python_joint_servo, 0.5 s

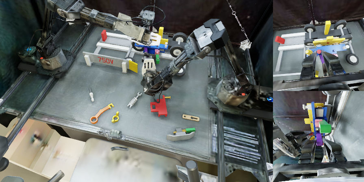R joints 17 36 21 -88 93 -123, 90 -39 108, 97 26 1, 2 -2 -100, 21. L joints -1 32 -18 47 84 -99, 141 -23 154, 74 4 -68, -1 -100 -6, 13. Camera -563 -161 708, 57 15 -81, 25 -97 -1
right.servo_j([0.305, 0.628, 0.374, -1.535, 1.616, -2.140])
right.gripper.move(0.021)
left.servo_j([-0.023, 0.564, -0.321, 0.829, 1.464, -1.732])
left.gripper.move(0.013)

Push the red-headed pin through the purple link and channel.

right.gripper.move(0.005)
left.servo_j([-0.023, 0.574, -0.309, 0.832, 1.452, -1.750])
left.gripper.move(0.000)
